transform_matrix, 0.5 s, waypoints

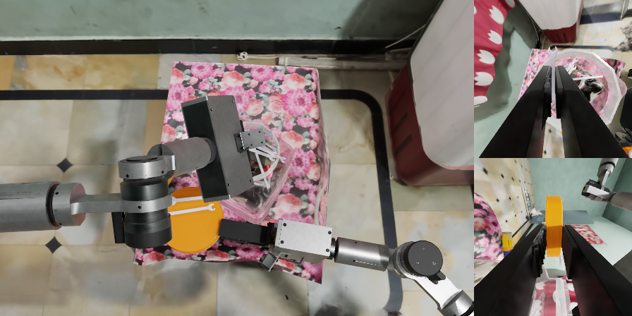R 341 -54 217, 18 98 -2, 1 2 100, 19. L 492 -97 259, 42 -41 -81, -91 -22 -36, 4. Camera 240 -89 917, 31 3 -95, 1 -100 -3
right matrix: -0.984 0.009 0.177 0.341 0.177 0.015 0.984 -0.054 0.006 1.000 -0.017 0.217; gripper: 0.019
left matrix: 0.028 -0.907 0.421 0.492 -0.885 -0.218 -0.412 -0.097 0.465 -0.361 -0.808 0.259; gripper: 0.004

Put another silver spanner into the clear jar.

right gripper: 0.000
left matrix: -0.182 -0.908 0.378 0.499 -0.924 0.027 -0.381 -0.095 0.335 -0.419 -0.844 0.222; gripper: 0.002
